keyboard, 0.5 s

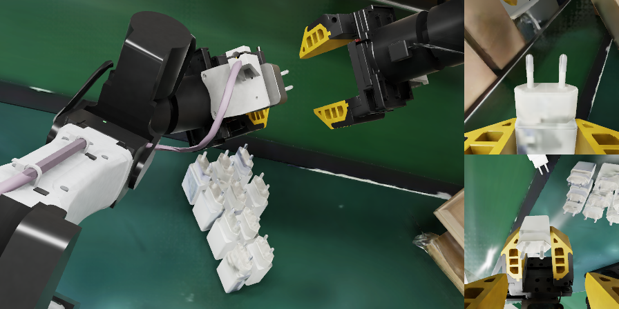R 220 439 430, -47 85 25, 36 44 -82, 55. L 169 506 457, 83 21 52, 40 44 -81, 34. Camera 704, 22 79 57, 96 -27 0

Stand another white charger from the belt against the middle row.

L> x34
